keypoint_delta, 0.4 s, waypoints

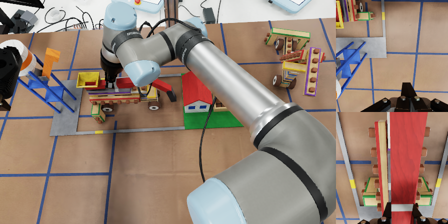R -248 659 413, -38 93 -1, 3 1 -100, 24. L -397 425 211, -20 98 0, 3 0 -100, 0. Camera 828, -5 91 41, 100 5 0

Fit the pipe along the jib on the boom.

R499510500502500474501500522 L500500500500500495500500504
